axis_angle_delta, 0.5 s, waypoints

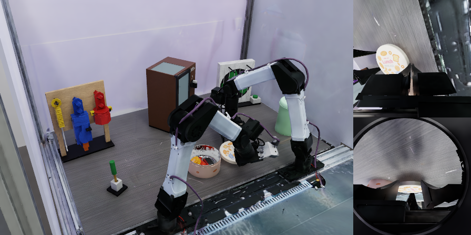R 259 -142 47, -10 6 -99, -38 -93 -1, 68. L 109 -95 40, 18 -57 -80, -82 37 -44, 0. Camera -624 606 853, 75 -40 -52, -47 -88 0

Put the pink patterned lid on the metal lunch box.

right position: -3.6 -0.4 4.0; rotation: -0.08 1.00 0.04 8.6; gripper: 6.6
left position: 1.8 -0.5 6.1; rotation: -0.44 -0.76 0.49 6.0
